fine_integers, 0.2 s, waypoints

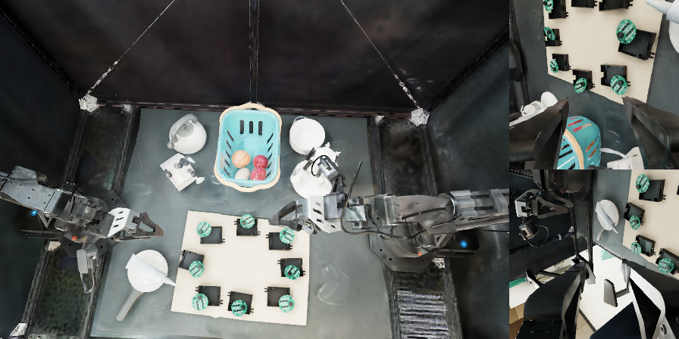R -31 -71 325, 0 82 -58, 1 -58 -82, 33. L -53 222 213, -18 -68 -71, -3 72 -69, 51. Camera -149 -20 959, 34 1 -94, 4 -100 1
-3069,-7136,32534,-21863,-86,-28,3299,-5283,22158,21294,-568,-27519,11030,5147

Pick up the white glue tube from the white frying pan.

-3466,-6759,33542,-21801,94,7,3180,-6245,22498,20841,-3348,-28141,10262,5040
